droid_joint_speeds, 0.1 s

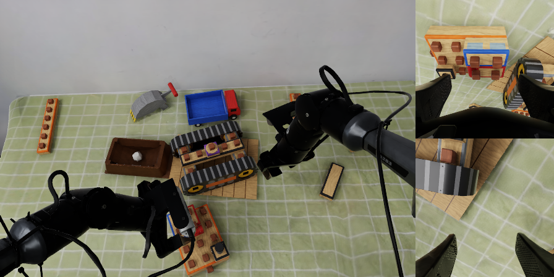R joints 23 104 -74 8 59 -5, 324 -126 99, 1 16 -99, 49 -86 -13, 58. L joints -30 76 -35 -34 32 61, 206 95 104, 19 -45 -87, 92 39 -1, 89. Camera 13 -3 711, 54 5 -84, 1 -100 -5

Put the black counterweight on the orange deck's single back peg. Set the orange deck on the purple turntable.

[-0.21, -0.01, 0.08, -0.09, -0.01, 0.50, 0.43, 0.00, 0.00, 0.00, 0.00, 0.00, 0.00, 0.11]
